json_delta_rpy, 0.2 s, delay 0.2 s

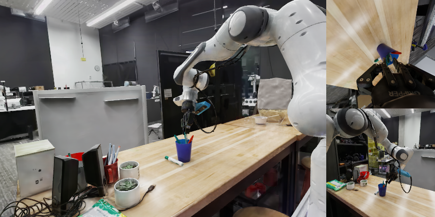R 559 -99 130, -25 45 -86, -83 36 43, 30. Camera -26 547 358, 76 -64 -12, -65 -76 -4

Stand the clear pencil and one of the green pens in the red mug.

{"arm": {"position": {"x": 0.1, "y": -0.4, "z": 0.3}, "rotation": {"roll": 0.1, "pitch": -0.1, "yaw": 0.0}, "grip": 0.35}}
